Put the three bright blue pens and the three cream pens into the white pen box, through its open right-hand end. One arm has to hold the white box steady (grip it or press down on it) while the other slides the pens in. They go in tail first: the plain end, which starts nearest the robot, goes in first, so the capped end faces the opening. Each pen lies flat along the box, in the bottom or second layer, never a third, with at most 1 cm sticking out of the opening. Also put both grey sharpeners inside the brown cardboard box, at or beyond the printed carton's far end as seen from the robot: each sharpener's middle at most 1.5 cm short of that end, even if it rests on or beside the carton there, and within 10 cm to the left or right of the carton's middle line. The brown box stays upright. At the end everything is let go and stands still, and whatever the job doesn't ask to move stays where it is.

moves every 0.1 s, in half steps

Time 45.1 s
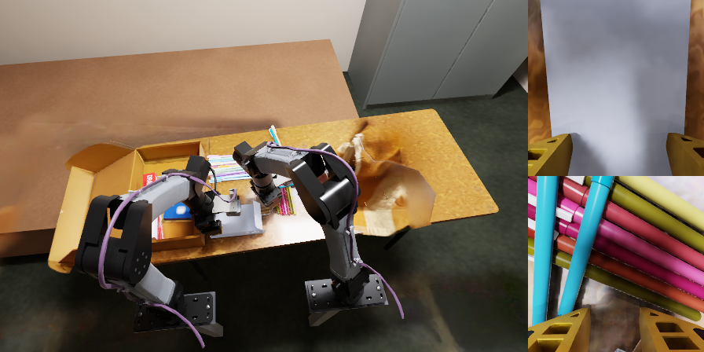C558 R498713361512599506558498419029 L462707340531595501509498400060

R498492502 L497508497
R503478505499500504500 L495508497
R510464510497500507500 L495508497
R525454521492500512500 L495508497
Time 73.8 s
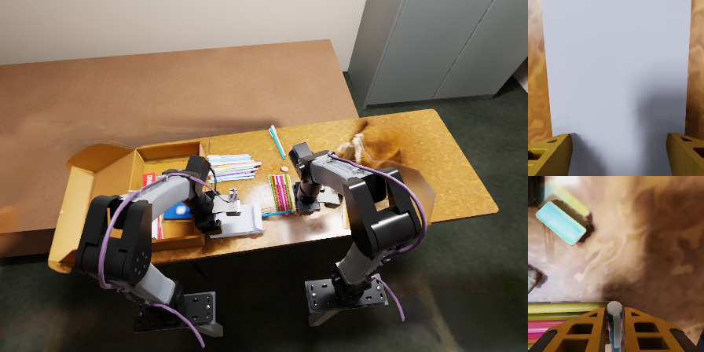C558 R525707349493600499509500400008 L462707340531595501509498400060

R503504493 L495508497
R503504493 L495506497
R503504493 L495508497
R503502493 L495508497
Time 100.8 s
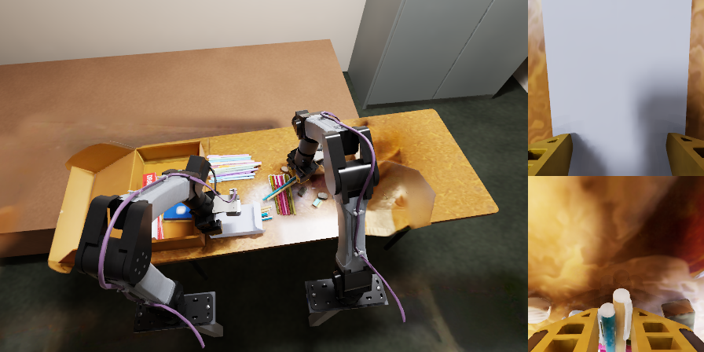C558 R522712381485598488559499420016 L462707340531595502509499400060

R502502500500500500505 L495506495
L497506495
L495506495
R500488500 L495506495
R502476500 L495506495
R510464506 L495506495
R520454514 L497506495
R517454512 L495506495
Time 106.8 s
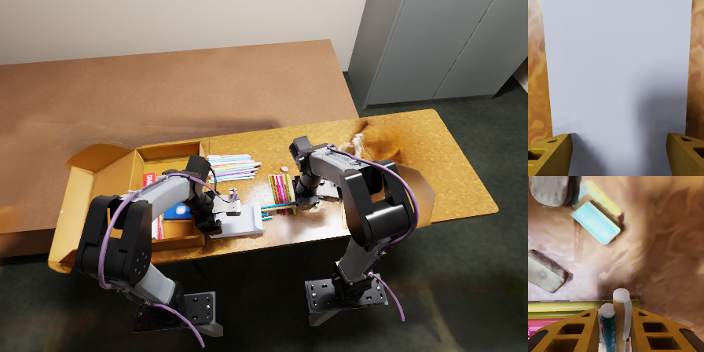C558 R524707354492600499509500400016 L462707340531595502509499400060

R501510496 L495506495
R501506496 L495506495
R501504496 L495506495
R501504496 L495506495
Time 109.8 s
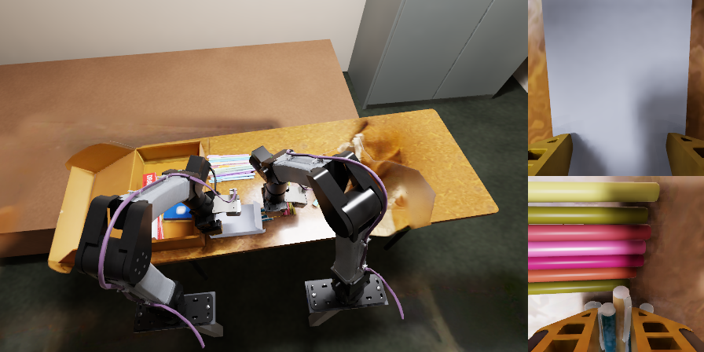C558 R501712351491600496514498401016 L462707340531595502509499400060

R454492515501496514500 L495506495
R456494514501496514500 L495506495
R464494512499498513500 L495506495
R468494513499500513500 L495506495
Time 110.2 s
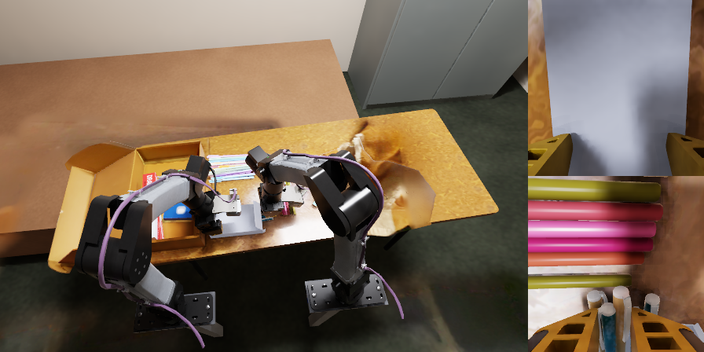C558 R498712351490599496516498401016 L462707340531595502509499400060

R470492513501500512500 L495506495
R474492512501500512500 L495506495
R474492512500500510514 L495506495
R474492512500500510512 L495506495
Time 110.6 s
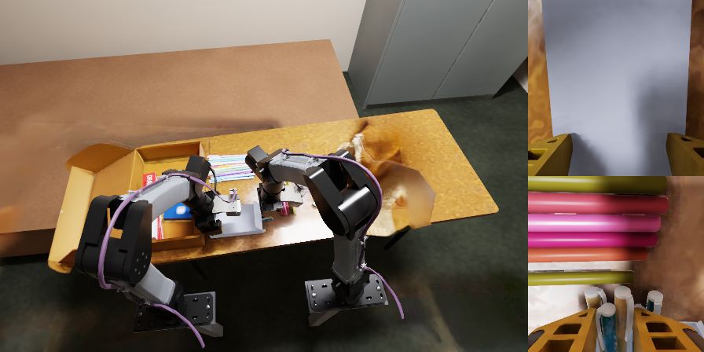C558 R497712351489599496516497401024 L462707340531595502509499400060

R478492511502500510507 L495506495
R485492507502500508500 L495506495
R493494504 L495506495
R497494503 L495506495
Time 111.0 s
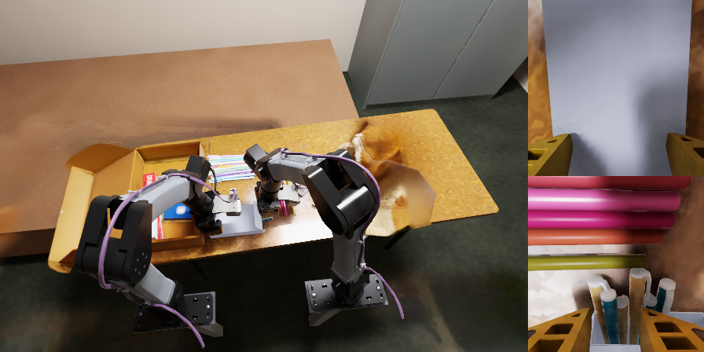C558 R495711352485599496516498401028 L462707340531595502509499400060

R498494502 L495506495
R502496502 L495506495
L495506495
L495506495
L495506495
L495506495
L495506495
L495506495
L495506495
L495506495
L495506495
L495506495
L495506495
R507484511 L495506495
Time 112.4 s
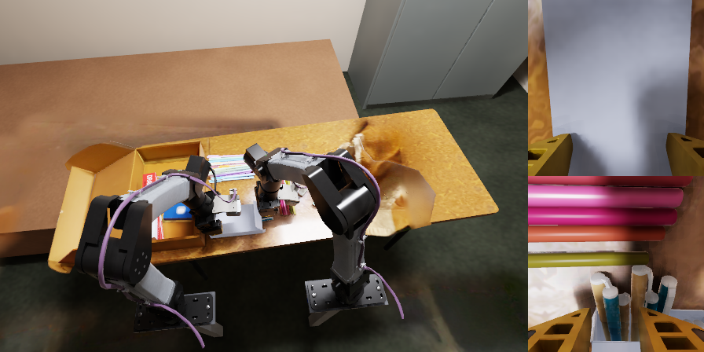C558 R495711353485599496516498401028 L462707340531595502509499400060

R513468520500502498500 L495506495
R518474541500504498500 L495506495
R527490553499504494500 L495506495
R526508533496502493472 L495506495
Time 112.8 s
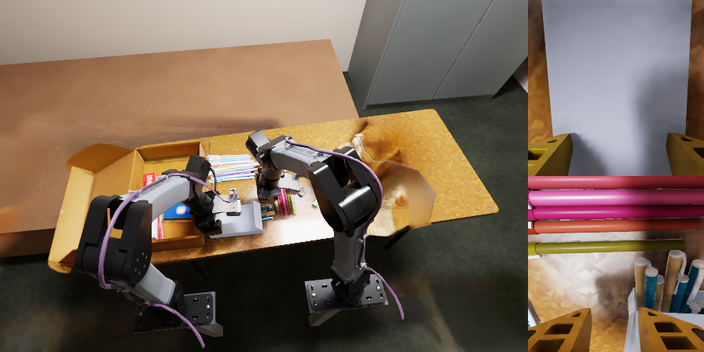C558 R495705362482598501513503401019 L462707340531595502509499400060

R522522505492498492472 L495506495
R517528484490496490490 L495506495
R515524484490496492500 L495506495
R513524485492496492500 L495506495
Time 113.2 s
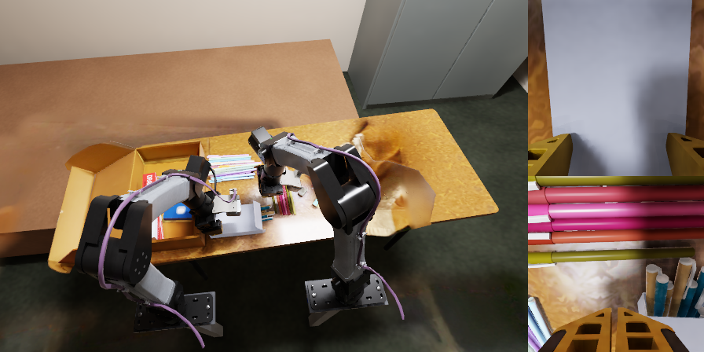C558 R496705363483599500512502401000 L462707340531595502509499400060

R511524487492498494500 L495506495
R512538489492498494500 L495506495
R511548493495498495500 L495506495
R513548495 L495506495
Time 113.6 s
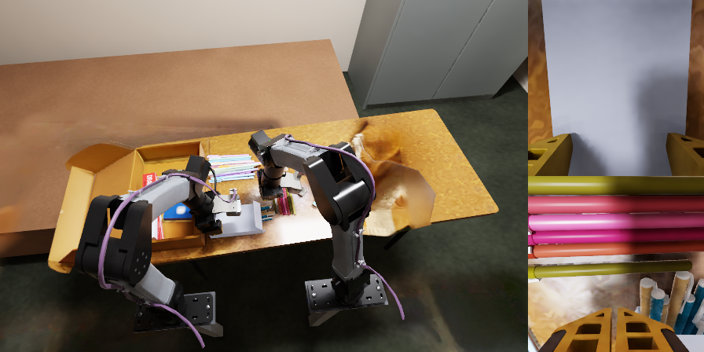C558 R497709361486599496514498401000 L462707340531595502509499400060

R512544497 L495506495
R515528503 L495506495
R518516508 L495506495
R523510509 L495506495
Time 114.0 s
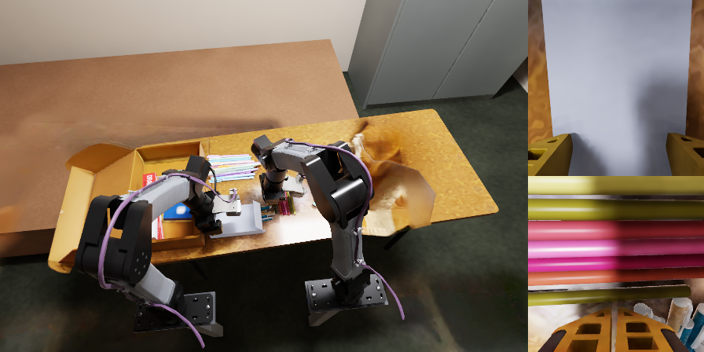C558 R500713360487599494514496401000 L462707340531595502509499400060

R523508509 L495506495
R516506507 L495506495
R510502506 L495506495
R500490502507500503500 L495506495
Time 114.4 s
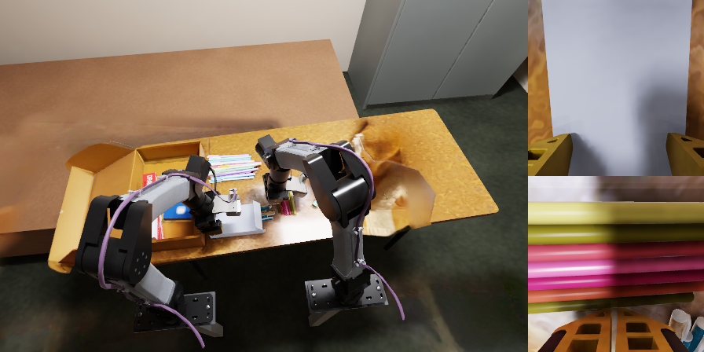C558 R502714361487599494514496401000 L462707340531595502509499400060

R495478497507500503500 L495506495
R495466487505500503500 L495506495
R497454478505498503500 L495506495
R497458478 L495506495
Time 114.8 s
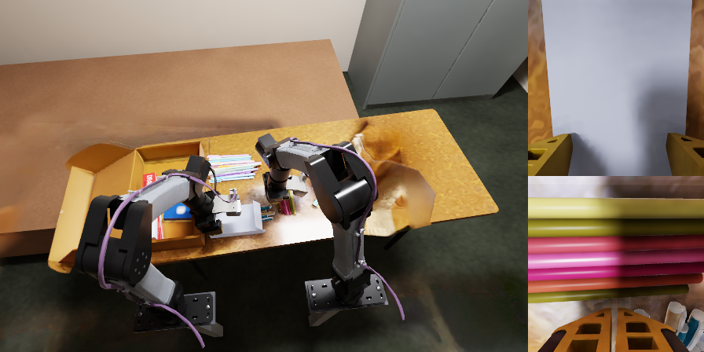C558 R501711361486599495515497401000 L462707340531595502509499400060

R498468480 L495506495
R500484482 L495506495
R503490485 L495506495
R503490487 L495506495
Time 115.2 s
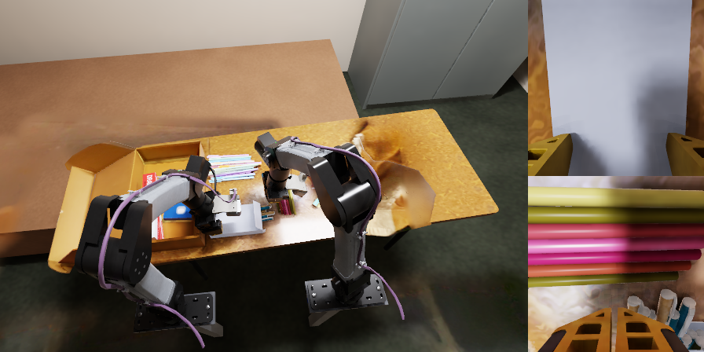C558 R501709360486599495516498401000 L462707340531595502509499400060

R501490487 L495506495
R500490490 L495506495
R499490494 L495506495
R500494498 L495506495
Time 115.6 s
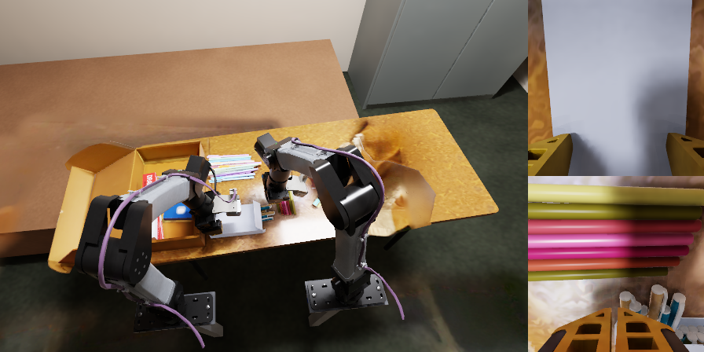C558 R501708358486599496516498401000 L462707340531595502509499400060

L495506495
L495506495
L495506495
L495506495
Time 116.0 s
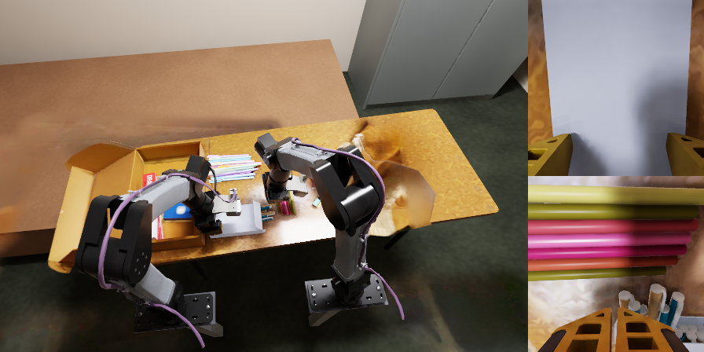C558 R501708358486599496515498401000 L462707340531595502509499400060

R510506490 L495506495
R518510481500496500500 L495506495
R517516484 L495506495
R506518499505496503500 L495506495
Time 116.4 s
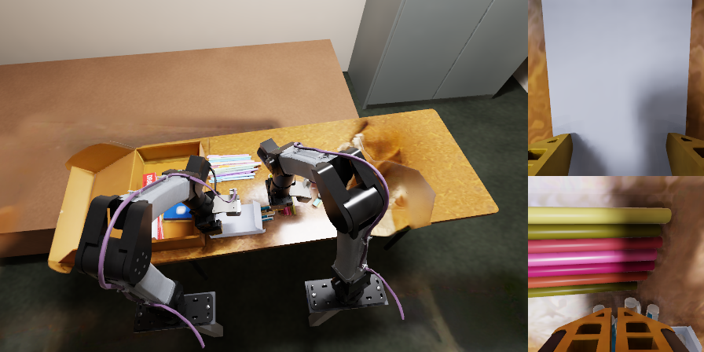C558 R504710353488599492515494401000 L462707340531595502509499400060

R497522513509496504500 L495506495
R494524518509496504500 L495506495
R493518522509496504500 L495506495
R493512522509496504500 L495506495
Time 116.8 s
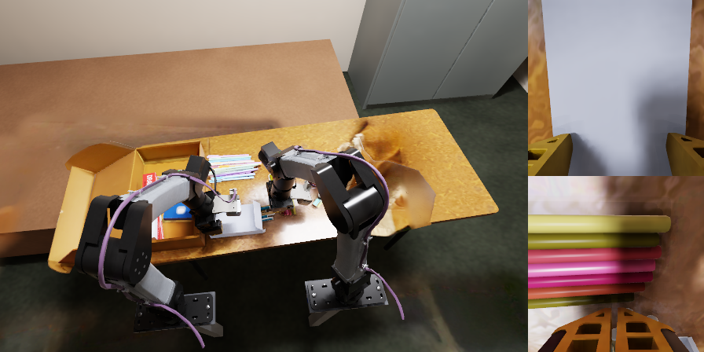C558 R504712353487599493515495401000 L462707340531595502509499400060

R486510518506498507500 L495506495
R479510515504500509500 L495506495
R472510513503500514500 L495506495
R470510511503502514500 L495506495
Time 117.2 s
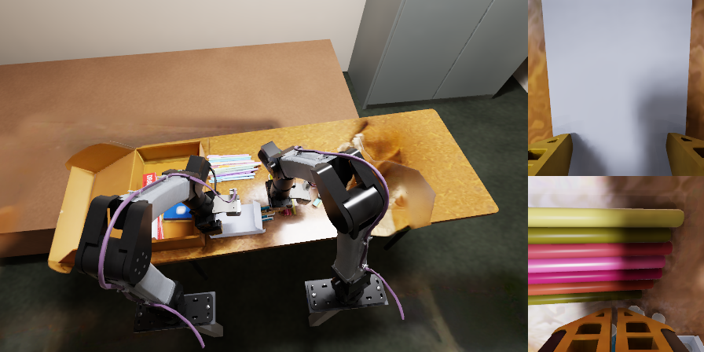C558 R503712354485599495515497401000 L462707340531595502509499400060

R469510509501502514500 L495506495
R467510508501502514500 L495506495
R467510508501502514500 L495506495
R467510508501502514500 L495506495
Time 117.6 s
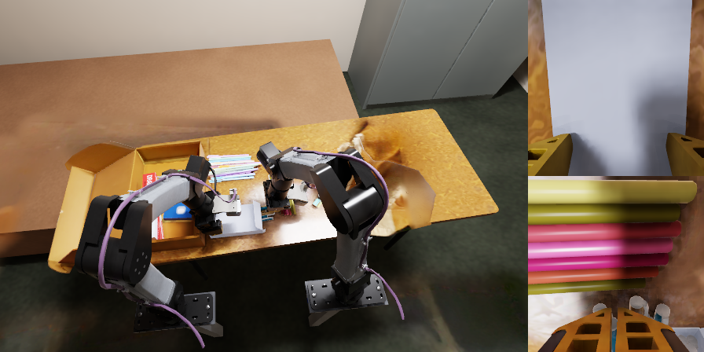C558 R501712353481598495514497401000 L462707340531595502509499400060

R473510508501502512500 L495506495
R479510509502502510500 L495506495
R484510510502500508500 L495506495
R486510509501500506500 L495506495
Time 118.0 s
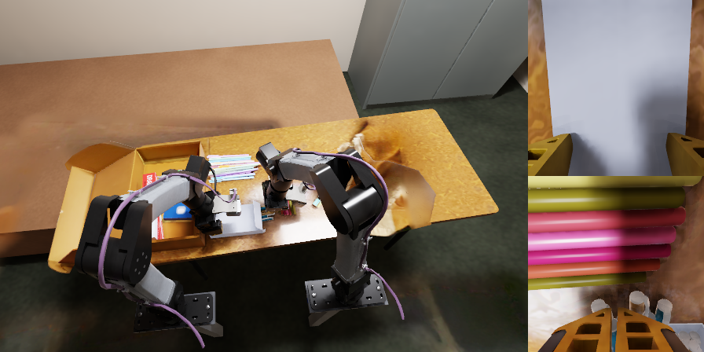C558 R499712353479598495513497401000 L462707340531595502509499400060

R486508509501500506500 L495506495
R486508511501500506500 L495506495
R488508509 L495506495
R491510506 L495506495
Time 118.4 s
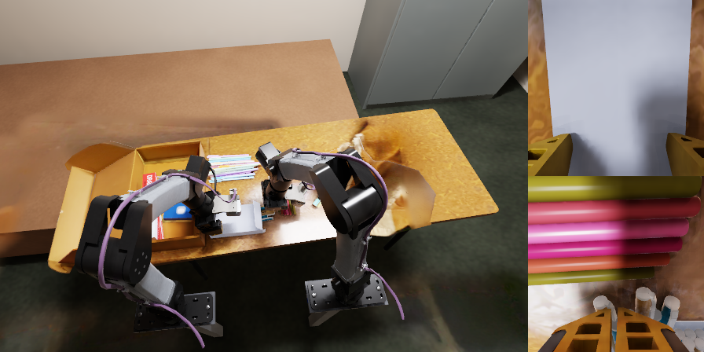C558 R498713354477597495513498401000 L462707340531595502509499400060

R495508505 L495506495
R497504503 L495506495
L495506495
R499500504 L495506495
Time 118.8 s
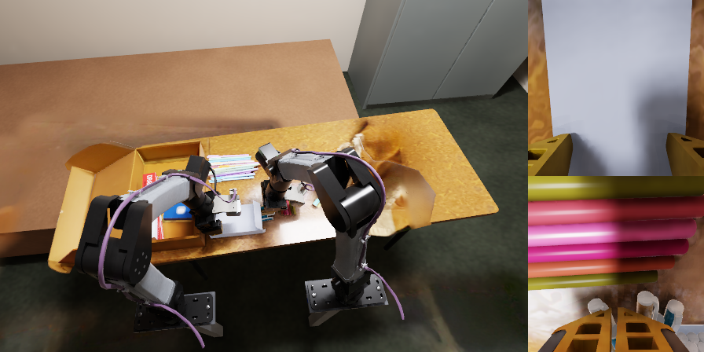C558 R498714354476597495513498401000 L462707340531595502509499400060

R499498504 L495506495
R499498504 L495506495
R499500504 L495506495
R499498504 L495506495
R499498504 L495506495
R499498504 L495506495
R498498502 L495506495
L495506495
R501488506502498500506 L495506495
R504478507 L495506495
R502478510502488500500 L495506495
R504482509502478500500 L495506495
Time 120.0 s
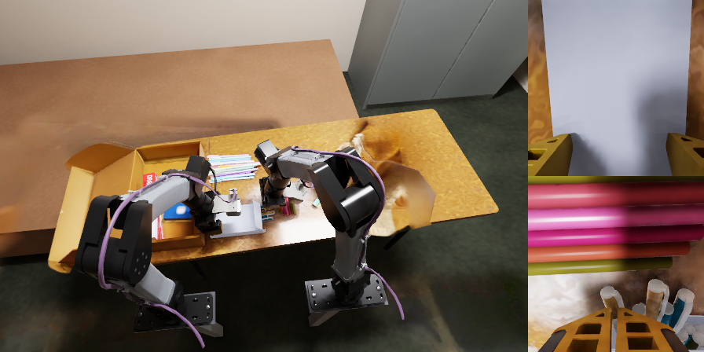C558 R496711357475597497515501401000 L462707340531595502510499400060

R509492502498472498500 L495506495
R513500493493470495500 L495506495
R517504484490478494515 L495506495
R518502481491486496515 L495506495
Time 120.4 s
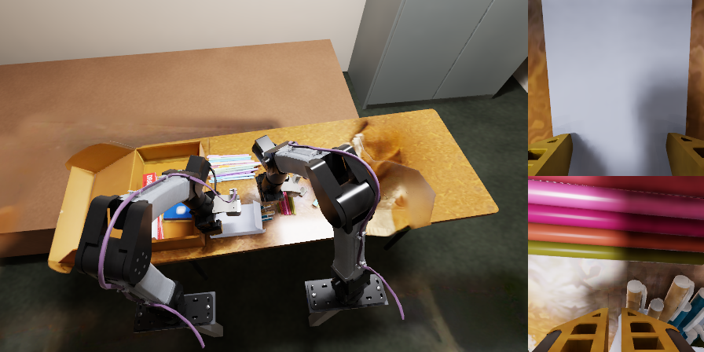C558 R495711359475597496527502404009 L462707340531595502510499400060

R520500479493492495510 L495506495
R518500481493496495500 L495506495
R518500481493496495500 L495506495
R518500481493498495500 L495506495
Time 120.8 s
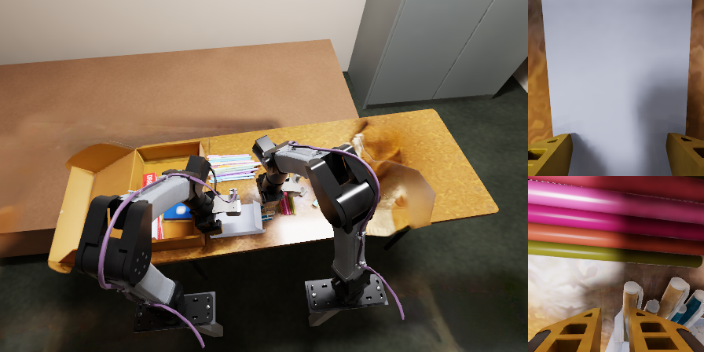C558 R495711358476597494529501404014 L462707340531595502510499400060

R515506484493498497500 L495506495
R511512487 L495506495
R508518488 L495506495
R506524488 L495506495
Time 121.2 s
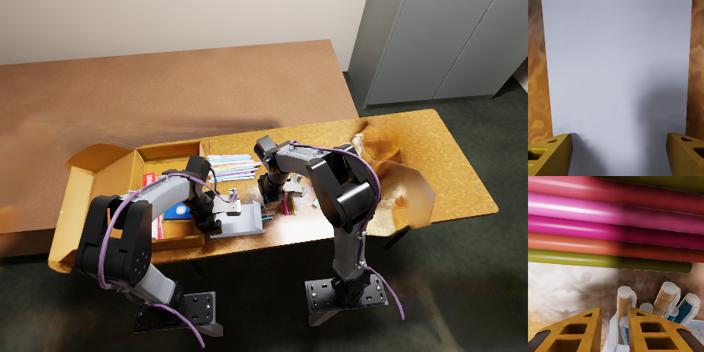C558 R496711357477597493529500404014 L462707340531595502510499400060

R506524488 L495506495
R503520493 L495506495
R502516498 L495506495
R500514498 L495506495
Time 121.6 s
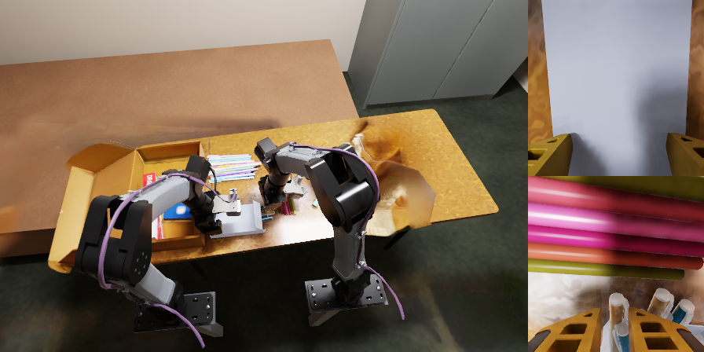C558 R497712356477597491530498404014 L462707340531595502510499400060

R500514498500500500495 L495506495
R500512498500500500495 L495506495
R502512498500500500495 L495506495
R500506500500500500495 L495506495
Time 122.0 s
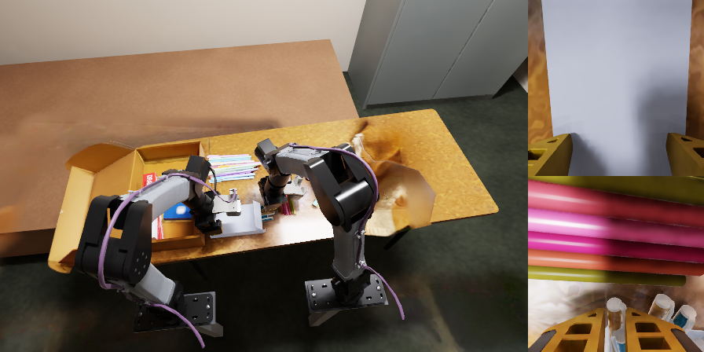C558 R497713356477597491529498404009 L462707340531595502510499400060

R500504500500500500495 L495506495
R500504500500500500495 L495506495
R500504500500500500495 L495506495
R500504500500500500495 L495506495
R500502500502504500506 L495506495
R500500498502506500500 L495506495
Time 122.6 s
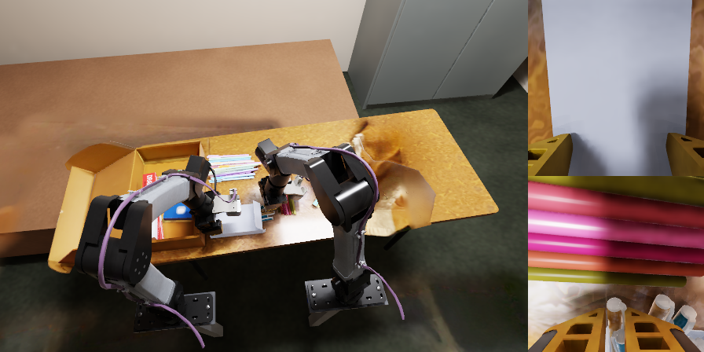C558 R497713356476597491529498404008 L462707340531595502510499400060

R499500496500514500500 L495506495
R501500496502520498500 L495506495
R501498494502524498500 L495506495
R499498494502526498500 L495506495
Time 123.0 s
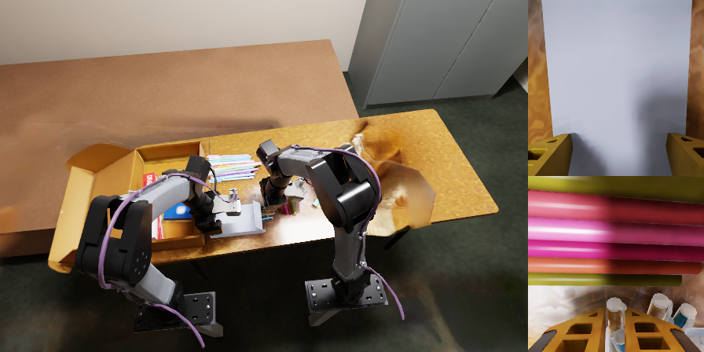C558 R497714356475596492522498402008 L462707340531595502510499400060

R495498495501524496500 L495506495
R491498496501520496500 L495506495
R487498495501514496500 L495506495
R482498494503510495500 L495506495
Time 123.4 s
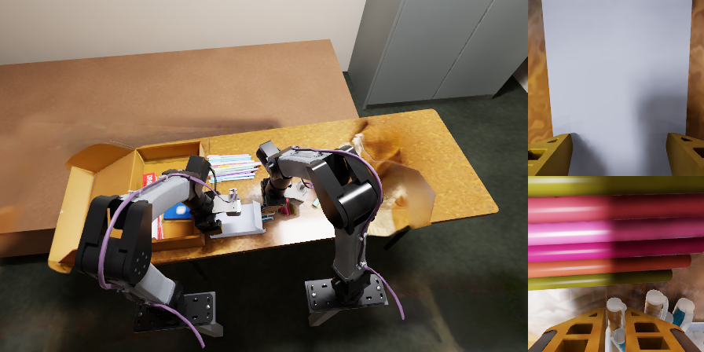C558 R497714355475597493514497401008 L462707340531595502510499400060

R480498492503506495500 L495506495
R480498494 L495506495
R483498496 L495506495
R483498496 L495506495
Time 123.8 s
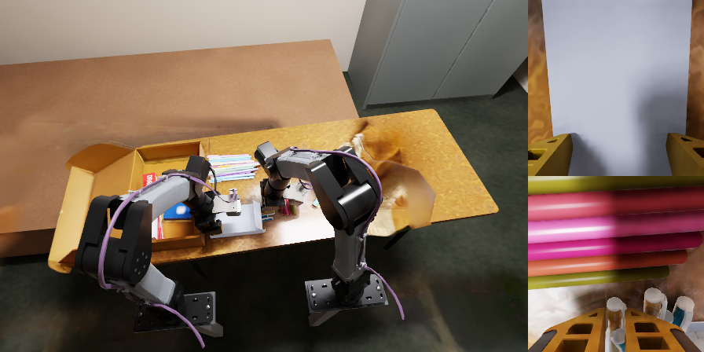C558 R497714355477597494511497401008 L462707340531595502510499400060

R483498496 L495506495
R485498495 L495506495
R485498495 L495506495
R485498495 L495506495
R483498496 L495506495
R485498495 L495506495
R485498495 L495506495
R485498495 L495506495
R485498495 L495506495
R485498495 L495506495
R485498495 L495506495
R485498495 L495506495
R485498495502498502514 L495506495
R485498495502498502506 L495506495
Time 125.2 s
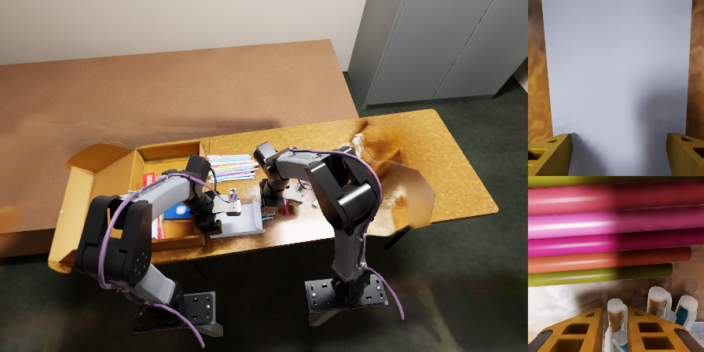C558 R496714355476597495512498401015 L462707340531595502510499400060

R485498497 L495506495
R496496499 L495506495
R502496502 L495506495
R502496502 L495506495
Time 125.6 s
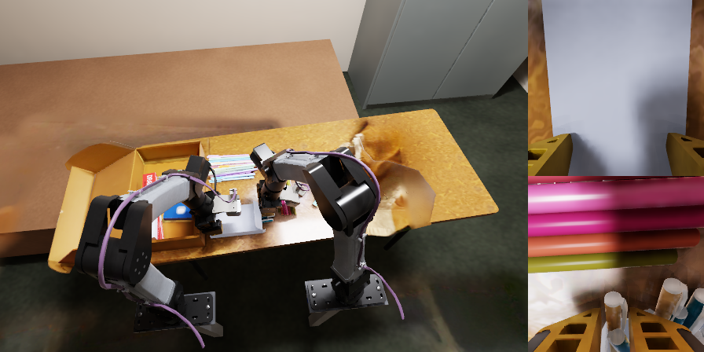C558 R494714355476597496513499401014 L462707340531595502510499400060

R502496502 L495506495
R502496502 L495506495
R502496502 L495506495
R502496502 L495506495
R502496502 L495506495
R502496502 L495506495
R502496500 L495506495
R500496500 L495506495
R500496500 L495506495
L495506495
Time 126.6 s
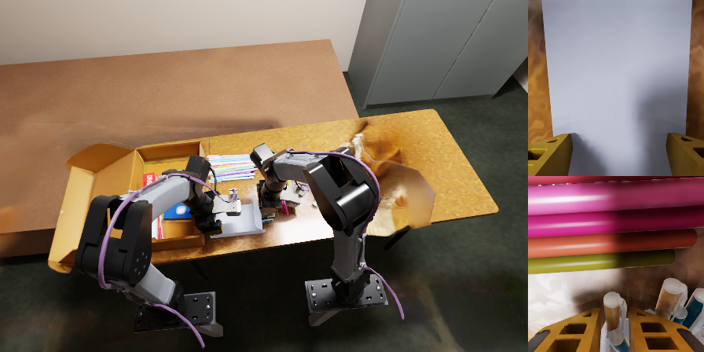C558 R494714354476597495512498401014 L462707340531595502510499400060

R500496500 L495506495
R498496502 L495506495
R498496502 L495506495
R498496502 L495506495
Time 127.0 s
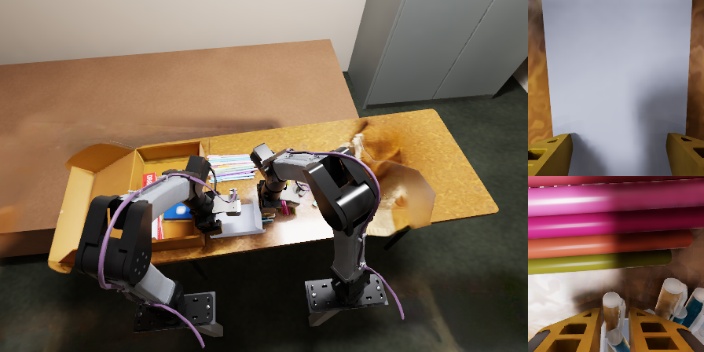C558 R495714354476597495512498401014 L462707340531595502510499400060

R498496502 L495506495
R498496502 L495506495
R503484503 L495506495
R505472503 L495506495
R512462499499500506500 L495506495
R520456498501502514500 L495506495
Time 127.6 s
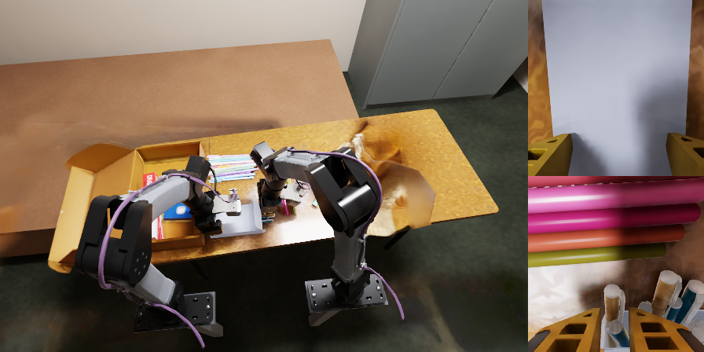C558 R495711355476597495512498401014 L462707340531595502510499400060

R529454491500502527500 L495506495
R535460482496502538500 L495506495
R528478471492498545500 L495506495
R515490474493496551500 L495506495
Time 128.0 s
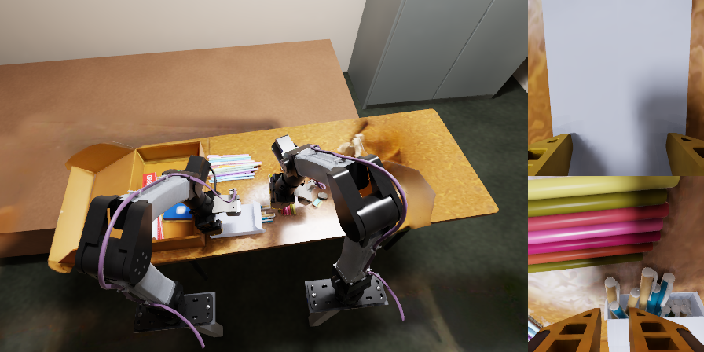C558 R503705354461592495506497400014 L462707340531595502510499400060

R496494482497492542500 L495506495
R489492488502492545500 L495506495
R488486494505492548500 L495506495
R490488492506494544500 L495506495
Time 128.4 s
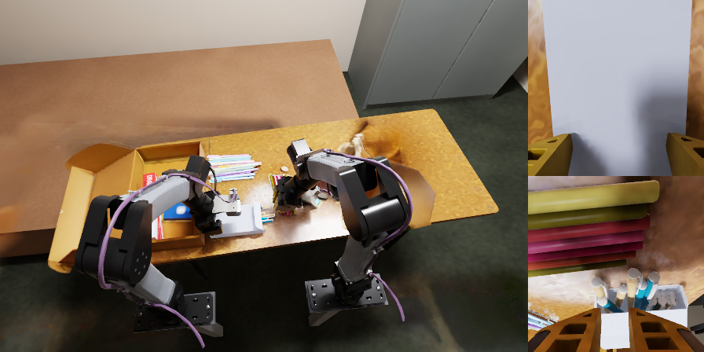C558 R504706352446584491507494400014 L462707340531595502510499400060

R495488495505496542500 L495506495
R490486494505494542500 L495506495
R491488496506494536500 L495506495
R491490496508494525500 L495506495
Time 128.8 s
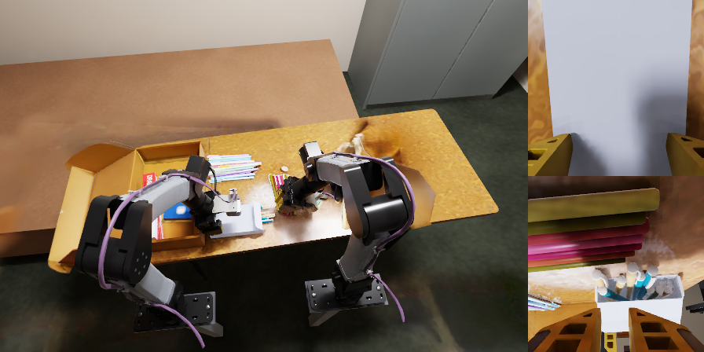C558 R505704352434575492507495400014 L462707340531595502510499400060

R488496494506494517500 L495506495
R488500492505496513500 L495506495
R490500494504496509500 L495506495
R492502494504498509500 L495506495
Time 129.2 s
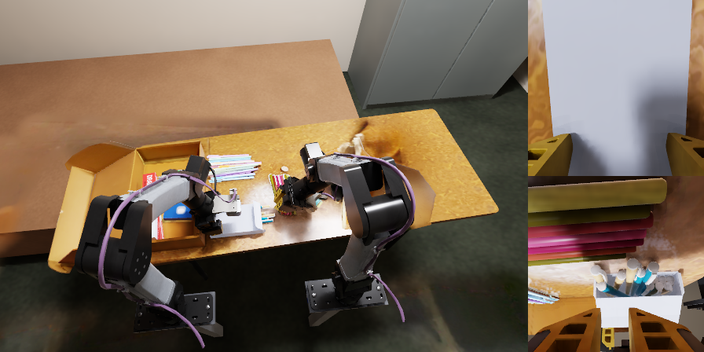C558 R504704352432572492509497400014 L462707340531595502510499400060

R493500495504498507500 L495506495
R495498497 L495506495
R496496501 L495506495
R498496502 L495506495
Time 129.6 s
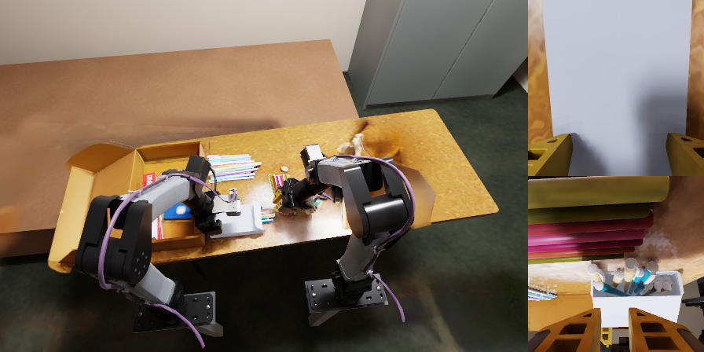C558 R503704351430571492510498400014 L462707340531595502510499400060

L495506495
L495506495
L495506495
L495506495
